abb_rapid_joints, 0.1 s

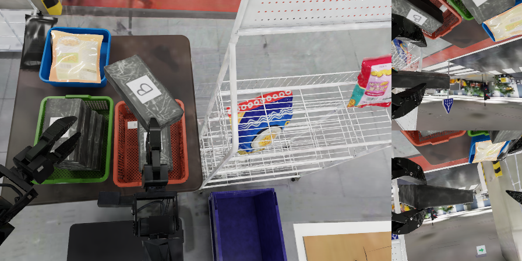R joints 35 -16 20 -134 79 26 0, 407 -171 231, 100 4 -7, 8 -18 98, 50. L joints 8 40 -40 -133 109 -17 21, 416 21 214, 78 -55 -28, 20 -21 96, 78. Camera 171 -218 867, 32 -10 -94, -5 -99 9
T_ROB_R: MoveAbsJ [34.7,-16.3,20.4,-134.2,78.9,25.9,0.1], vmax, fine, tool0;
T_ROB_R: g_MoveTo 49.6;
T_ROB_L: MoveAbsJ [7.9,39.9,-39.5,-132.7,108.9,-16.9,20.6], vmax, fine, tool0;
T_ROB_L: g_MoveTo 78.5;

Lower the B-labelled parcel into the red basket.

T_ROB_R: MoveAbsJ [30.8,-16.3,23.7,-131.0,79.5,27.9,-0.3], vmax, fine, tool0;
T_ROB_R: g_MoveTo 7.6;
T_ROB_L: MoveAbsJ [8.0,37.9,-40.8,-132.7,106.8,-18.3,21.5], vmax, fine, tool0;
T_ROB_L: g_MoveTo 79.3;
